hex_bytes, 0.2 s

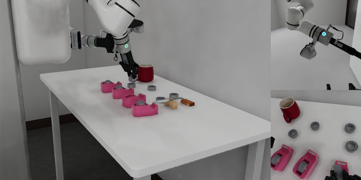R -14 309 1221, 20 86 47, 76 16 -63, 18. L -73 197 1341, 75 -4 -66, 1 100 -5, 47. Camera 440, 0 29 96, 100 0 0

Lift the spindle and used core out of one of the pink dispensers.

8987E97849B2A6C678FFF80080080080080080042E
